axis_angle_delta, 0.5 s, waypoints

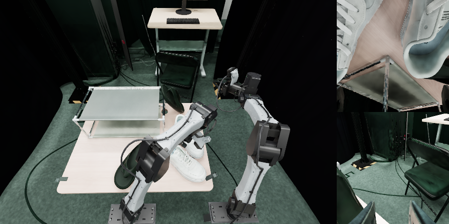R 593 -224 283, 75 64 -16, 65 -76 -1, 35. L 315 -10 169, 23 30 -92, -82 57 -2, 97. Camera -52 65 816, 63 -1 -78, -2 -100 0

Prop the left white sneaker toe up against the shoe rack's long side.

right position: 0.0 0.0 0.0; rotation: -0.40 -0.54 -0.74 0.1; gripper: 3.4
left position: 3.6 -5.5 -1.1; rotation: 0.30 -0.27 -0.91 22.6; gripper: 9.8
